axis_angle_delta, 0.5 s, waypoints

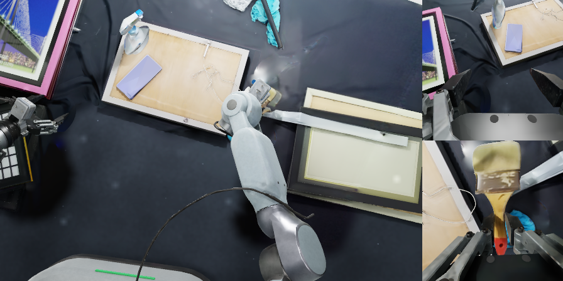R 550 -289 91, 21 -14 -97, -51 -86 1, 18. L 469 267 226, 63 -33 -70, -47 -88 0, 89. Camera 290 -197 1246, 13 2 -99, 13 -99 0

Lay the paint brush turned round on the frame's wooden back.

right position: 0.2 0.2 3.1; rotation: 0.08 -0.23 0.97 1.3; gripper: 0.0
left position: 0.0 0.0 0.0; rotation: 0.28 -0.52 0.81 0.1; gripper: 8.9
